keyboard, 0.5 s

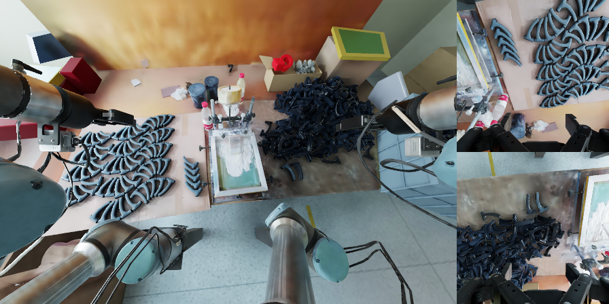R 398 336 264, -1 89 46, -100 -1 -1, 88. L -332 327 270, -1 88 47, -100 -2 2, 88. Camera 747, 1 89 46, 100 -1 0

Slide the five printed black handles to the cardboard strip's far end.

L> d72 f153 s8 k13 q1 l3
